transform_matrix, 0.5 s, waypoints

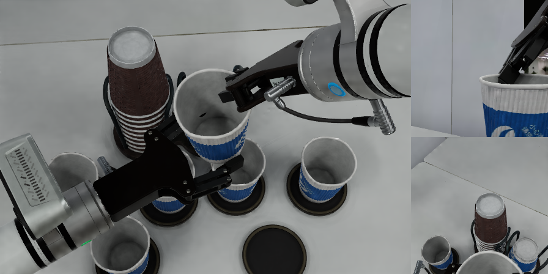R 409 -3 333, 46 39 -79, 57 -82 -7, 5. L 386 24 252, 46 -89 0, -89 -46 -1, 63. Camera 110 57 782, 47 -4 -88, -8 -100 0
right matrix: 0.680 0.567 0.465 0.409 0.416 -0.821 0.392 -0.003 0.604 -0.074 -0.794 0.333; gripper: 0.005
left matrix: -0.005 -0.889 0.457 0.386 -0.002 -0.457 -0.889 0.024 1.000 -0.006 0.000 0.252; gripper: 0.063

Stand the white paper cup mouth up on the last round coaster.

right matrix: 0.682 0.566 0.464 0.404 0.415 -0.821 0.391 -0.008 0.602 -0.074 -0.795 0.322; gripper: 0.000
left matrix: -0.002 -0.887 0.461 0.359 -0.003 -0.461 -0.887 0.078 1.000 -0.003 -0.002 0.249; gripper: 0.064
